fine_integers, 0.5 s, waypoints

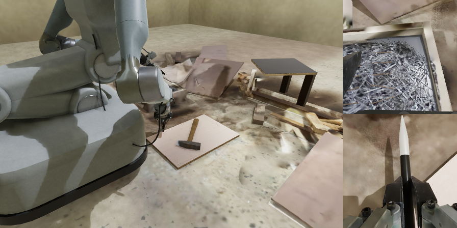R 221 -65 48, 34 42 -84, 77 -64 0, 10. L 415 226 226, 79 -9 -61, -14 -99 -3, 101. Camera -360 -881 685, 53 69 -50, 79 -61 0
22108,-6476,4799,-25366,-11941,-7408,979,41518,22575,22618,27742,-2092,13778,10140

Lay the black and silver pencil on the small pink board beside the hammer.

24184,-12974,4551,-27116,-8918,-8056,0,41518,22575,22618,27742,-2092,13778,10140
